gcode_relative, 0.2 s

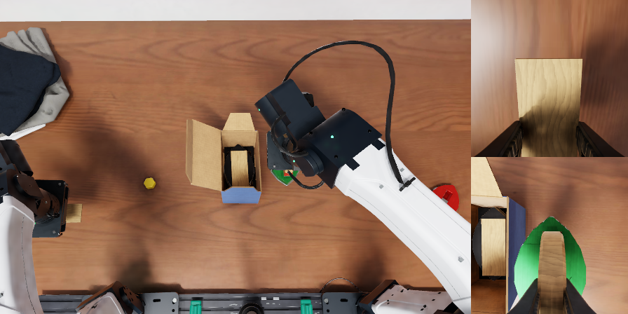R 297 -72 190, 37 1 -93, 4 -100 0, 16. L 191 392 113, 9 21 -97, 100 1 9, 37. Camera 61 32 795, 34 0 -94, 0 -100 0

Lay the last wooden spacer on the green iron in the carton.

T1 G91 G1 X-3.4 Y-2.7 Z-1.9 A-0.7 B0.8 C-0.1 S0.0
T2 G91 G1 X6.7 Y-15.6 Z10.4 A0.9 B-0.1 C-8.4 S30.8
